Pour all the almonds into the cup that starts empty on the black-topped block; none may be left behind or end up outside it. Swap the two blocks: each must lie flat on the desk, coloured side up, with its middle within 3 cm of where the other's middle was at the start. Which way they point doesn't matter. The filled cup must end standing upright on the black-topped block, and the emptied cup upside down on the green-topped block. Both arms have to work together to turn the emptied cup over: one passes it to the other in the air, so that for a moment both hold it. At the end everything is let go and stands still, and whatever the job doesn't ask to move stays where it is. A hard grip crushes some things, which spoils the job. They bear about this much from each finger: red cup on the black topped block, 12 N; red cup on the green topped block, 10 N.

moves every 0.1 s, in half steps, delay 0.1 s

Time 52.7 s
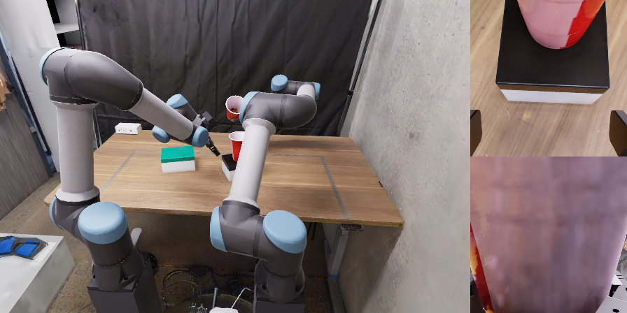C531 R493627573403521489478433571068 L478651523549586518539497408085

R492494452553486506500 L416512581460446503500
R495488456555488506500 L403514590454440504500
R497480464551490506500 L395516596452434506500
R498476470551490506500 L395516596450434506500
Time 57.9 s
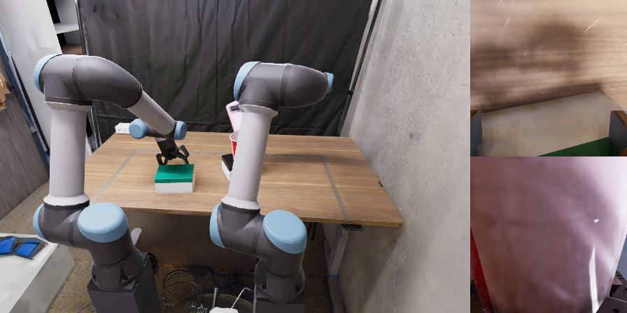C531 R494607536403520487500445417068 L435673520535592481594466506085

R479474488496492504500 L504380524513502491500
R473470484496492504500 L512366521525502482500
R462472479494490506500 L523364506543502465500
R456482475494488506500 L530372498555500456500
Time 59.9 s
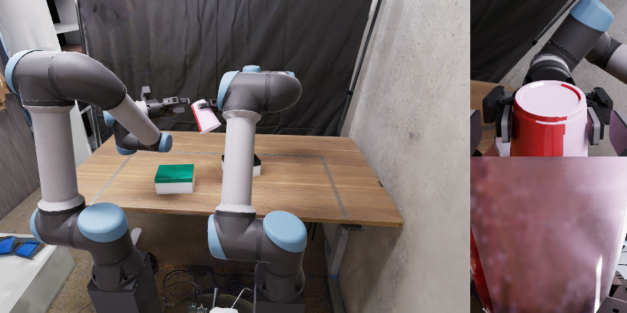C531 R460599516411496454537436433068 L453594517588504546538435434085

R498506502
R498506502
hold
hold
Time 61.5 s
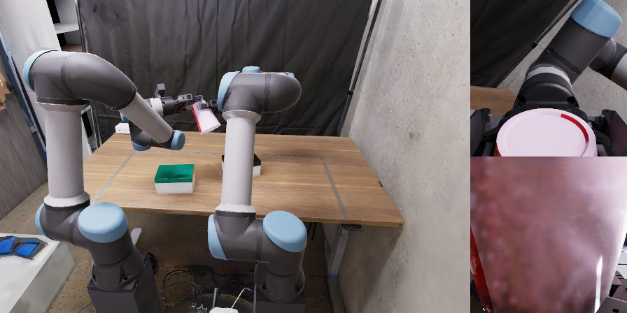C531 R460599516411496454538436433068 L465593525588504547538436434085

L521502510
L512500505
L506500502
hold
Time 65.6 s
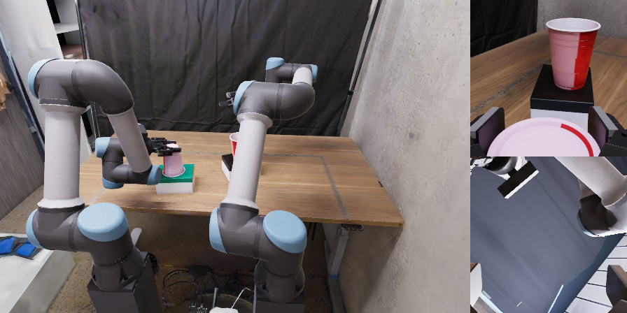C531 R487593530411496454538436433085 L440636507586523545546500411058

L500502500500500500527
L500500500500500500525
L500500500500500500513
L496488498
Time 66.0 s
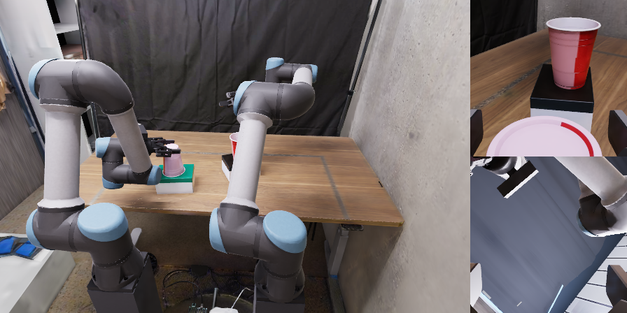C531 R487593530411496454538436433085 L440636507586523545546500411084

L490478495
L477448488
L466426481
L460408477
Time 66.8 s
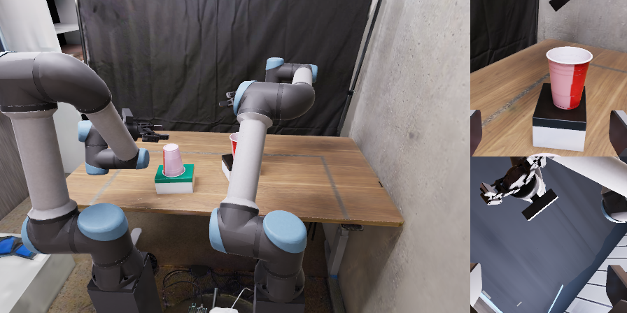C531 R487593530411496454538436433085 L431616502586523545546499411085

L496488498
L500496500
L500496500
L502496500
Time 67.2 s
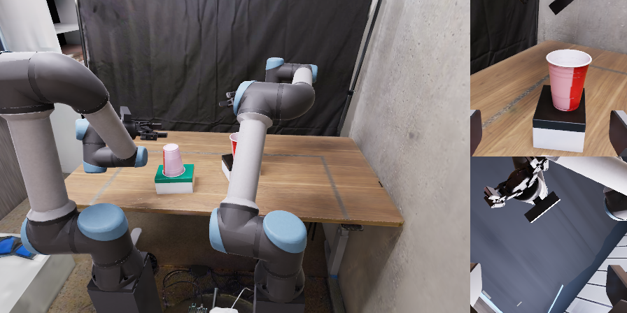C531 R487593530411496454538436433085 L430615502586523545546500411085

hold
hold
hold
hold
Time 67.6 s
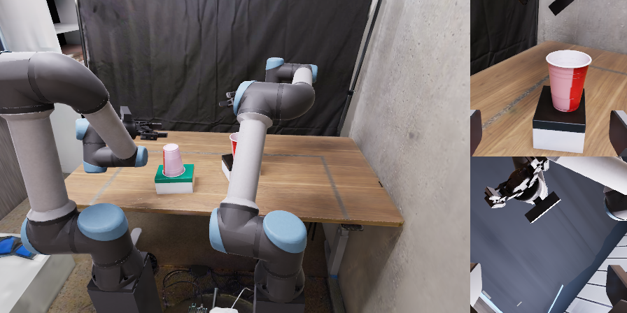C531 R487593530411496454538436433085 L431615502586523545546500411085

hold
hold
hold
hold
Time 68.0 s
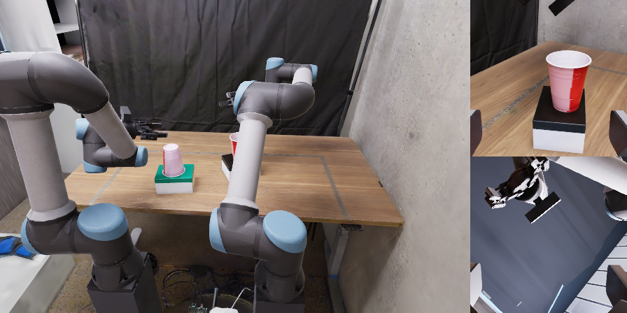C531 R487593530411496454538436433085 L431615502586523545546500411085

hold
hold
hold
hold
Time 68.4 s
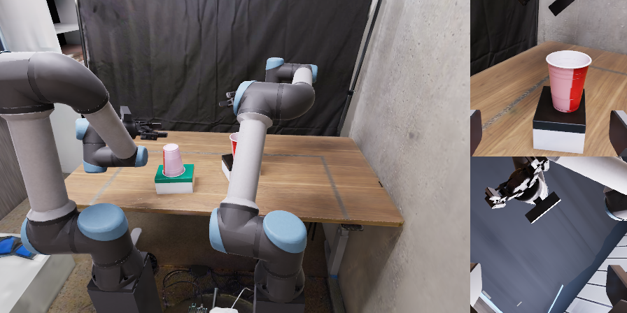C531 R487593530411496454538436433085 L431615502586523545546500411085

done
